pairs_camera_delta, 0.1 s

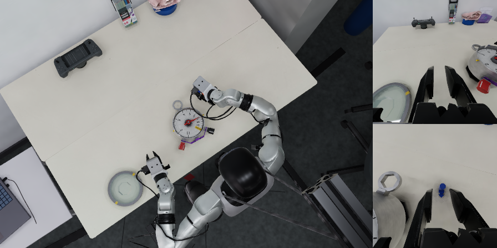R 51 -148 1421, -52 -30 80, 63 -77 12, 31. L -138 123 1306, -38 -72 58, 91 -42 7, 20. Camera 1440, -1 -20 -98

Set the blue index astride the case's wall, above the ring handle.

R: position x=-1 y=-3 z=+6 rotation rx=+0.5 ry=-1.5 rz=+2.4 grip=+1 | L: position x=+0 y=+0 z=+0 rotation rx=-0.1 ry=+0.1 rz=+0.0 grip=-1
